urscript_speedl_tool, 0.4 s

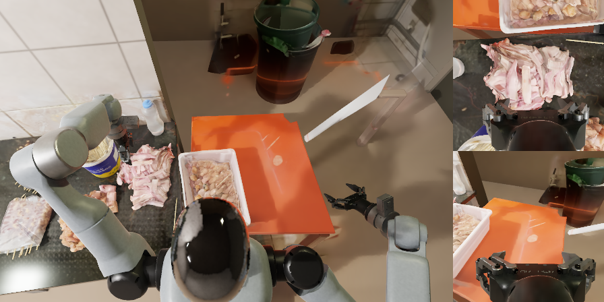R 424 963 401, -35 59 73, 91 3 41, 102. L -400 971 555, 0 100 0, 12 0 -99, 90. Camera 1201, 0 86 51, 100 0 0

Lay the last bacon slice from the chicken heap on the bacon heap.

halt
